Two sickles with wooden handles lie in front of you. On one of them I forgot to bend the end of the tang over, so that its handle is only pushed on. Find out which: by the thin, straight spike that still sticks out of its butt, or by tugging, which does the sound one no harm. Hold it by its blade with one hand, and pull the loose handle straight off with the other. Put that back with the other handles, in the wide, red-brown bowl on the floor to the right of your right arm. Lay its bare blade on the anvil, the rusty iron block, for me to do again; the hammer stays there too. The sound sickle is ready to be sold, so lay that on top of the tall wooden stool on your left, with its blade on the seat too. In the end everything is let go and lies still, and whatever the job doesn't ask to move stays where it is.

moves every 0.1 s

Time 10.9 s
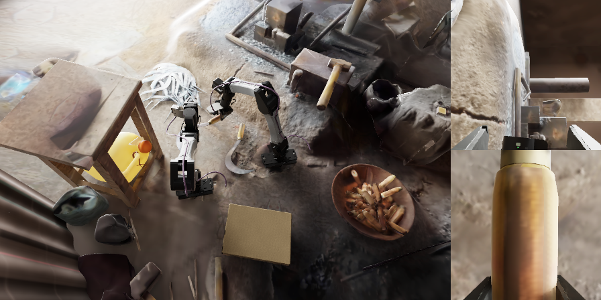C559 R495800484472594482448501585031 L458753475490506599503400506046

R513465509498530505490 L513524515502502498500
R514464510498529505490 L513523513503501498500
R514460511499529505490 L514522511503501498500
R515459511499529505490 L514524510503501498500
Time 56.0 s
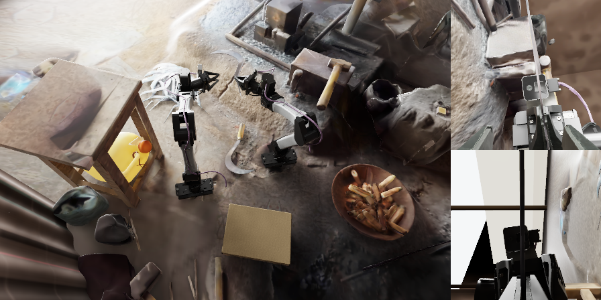C559 R515736501419499559500600501002 L492739502589502545511402483040

R532490544500527499499 L480509481522496513518
R535494544499528498499 L482512481521497513518
R537497541498528498499 L484513482520497514510
R538497539498528498499 L484514482520497514500
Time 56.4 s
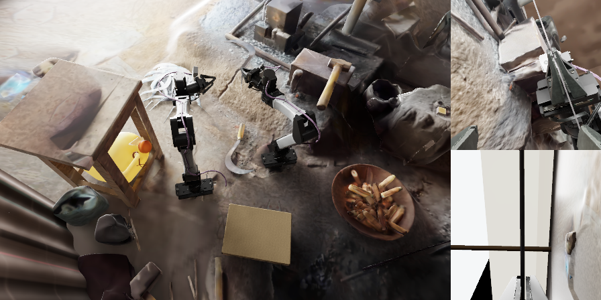C559 R524732512436497576499600503002 L487739496587504549524410463058

R540498536498528497499 L485516482519496514500
R541499533497528497499 L486516482519496514500
R542500530497528497499 L487517483519497515500
R543501528497528497499 L487517484519496515500
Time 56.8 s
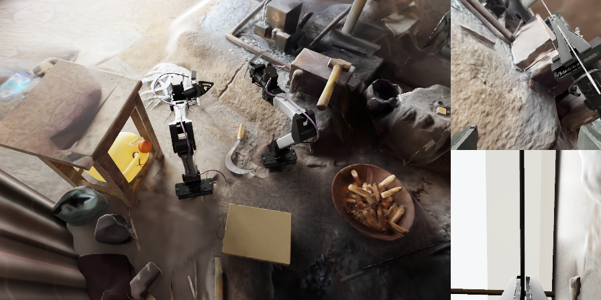C559 R534729520456496590498600504002 L484741490585505552537423448058

R544503525497528497499 L487518484519496515500
R545504522496528496499 L487520484518496515500
R545504519496528496499 L487520485518496516500
R545504516496528496499 L487520485518496516500
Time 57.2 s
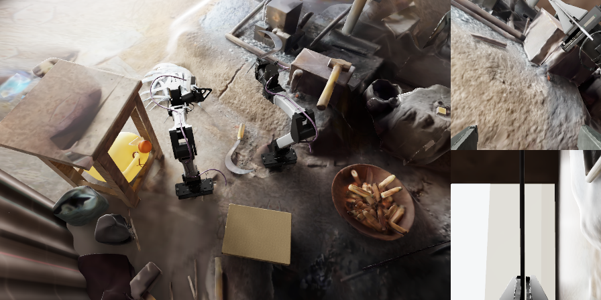C559 R545727525478495598499600505002 L481743484583507556549441435058

R545505513496528496499 L488521484517496516500
R546507511495527496499 L489522484517496516500
R546507509495527497499 L489523484517496517500
R545508506494527497499 L489524484516496517500
